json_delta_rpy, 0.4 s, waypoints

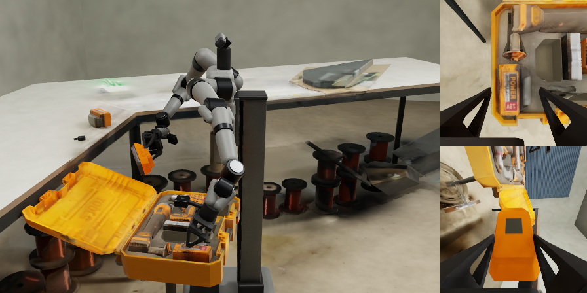R 357 96 983, 17 92 -35, 18 32 93, 70. L 141 717 935, 48 -10 -87, -19 -98 1, 89. Base. Camera 74 2059 1728, -1 -94 -34, -100 1 0

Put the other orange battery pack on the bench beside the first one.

{"right": {"position": {"x": -0.1, "y": 0.0, "z": -0.1}, "grip": 0.33}, "left": {"position": {"x": 3.2, "y": -0.3, "z": -35.2}, "rotation": {"roll": 0.8, "pitch": -1.5, "yaw": 1.3}, "grip": 1.00}}
